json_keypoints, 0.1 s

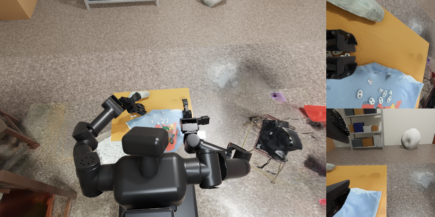R 499 -212 153, 88 0 -48, -48 0 -88, 82. L 556 64 15, 20 -57 -79, -95 -33 0, 10. Camera -148 -49 1318, 48 -2 -88, -6 -100 -1
{"right": {"points": [393.8, -212.4, 210.7, 523.7, -212.6, 198.1, 474.6, -212.3, 108.3]}, "left": {"points": [532.3, 132.6, 110.1, 541.8, 58.8, 14.8, 570.6, 68.7, 14.8]}}

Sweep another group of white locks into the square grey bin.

{"right": {"points": [393.8, -212.3, 210.6, 523.6, -212.3, 197.9, 474.5, -212.1, 108.1]}, "left": {"points": [525.2, 169.1, 108.7, 531.1, 95.6, 12.8, 560.0, 104.0, 12.8]}}
